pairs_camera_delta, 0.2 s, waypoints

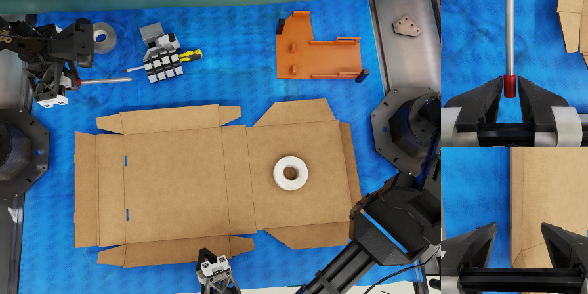R -29 235 682, -36 -43 83, -8 -87 -48, 50. L -310 -138 726, 17 20 97, 12 97 -22, 13. Camera 771, 0 -21 -98

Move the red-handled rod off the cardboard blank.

R: position x=-1 y=+0 z=-22 rotation rx=-1.1 ry=-2.2 rz=+0.3 grip=-1 | L: position x=-18 y=-24 z=+4 rotation rx=-0.6 ry=-0.9 rz=-2.9 grip=-13
